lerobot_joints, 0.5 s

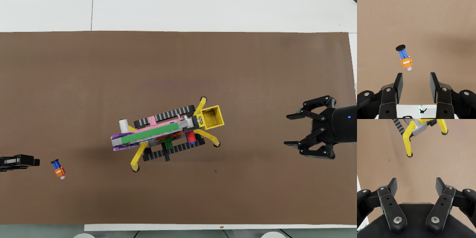R joints 11 -12 -9 -120 23 107 -77, 487 -295 265, -4 40 -91, 95 -26 -16, 71. L joints 25 -21 -15 -139 -15 110 11, 389 467 159, -12 -18 -98, 20 -97 15, 42. Camera 462 0 748, 11 0 -99, 0 -100 0
{"right_j1.pos": 10.8, "right_j2.pos": -12.0, "right_j3.pos": -9.1, "right_j4.pos": -120.3, "right_j5.pos": 22.5, "right_j6.pos": 107.2, "right_j7.pos": -76.6, "right_grip.pos": 81, "left_j1.pos": 25.3, "left_j2.pos": -21.1, "left_j3.pos": -15.3, "left_j4.pos": -139.3, "left_j5.pos": -15.1, "left_j6.pos": 110.2, "left_j7.pos": 10.8, "left_grip.pos": 48}

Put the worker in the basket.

{"right_j1.pos": 8.4, "right_j2.pos": -16.1, "right_j3.pos": -8.6, "right_j4.pos": -124.3, "right_j5.pos": 17.5, "right_j6.pos": 107.9, "right_j7.pos": -68.0, "right_grip.pos": 81, "left_j1.pos": 28.4, "left_j2.pos": -16.0, "left_j3.pos": -19.2, "left_j4.pos": -142.4, "left_j5.pos": -10.4, "left_j6.pos": 117.1, "left_j7.pos": -5.9, "left_grip.pos": 48}
